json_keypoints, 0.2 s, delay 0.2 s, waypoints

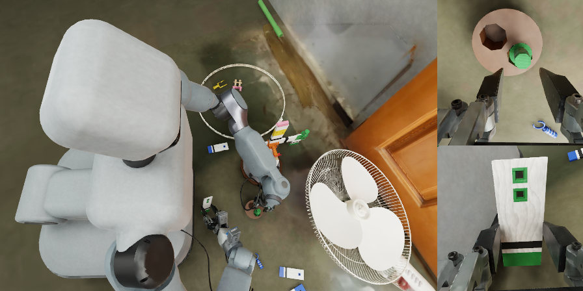R 108 -16 133, -46 77 -44, 88 33 -35, 42. L 355 -32 97, -7 -13 -99, 94 -35 -2, 36. Camera 159 -190 1290, 1 38 -93, 100 -3 0
{"right": {"points": [164.0, -108.0, 186.1, 81.3, -26.0, 143.9, 135.3, -5.9, 122.1]}, "left": {"points": [363.8, -16.4, 215.7, 381.7, -41.4, 96.3, 329.0, -22.0, 97.6]}}

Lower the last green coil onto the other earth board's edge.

{"right": {"points": [164.0, -108.0, 185.9, 99.3, -19.3, 136.4, 116.9, -12.8, 129.3]}, "left": {"points": [369.4, -15.3, 204.5, 386.0, -40.5, 84.8, 331.9, -20.6, 87.0]}}
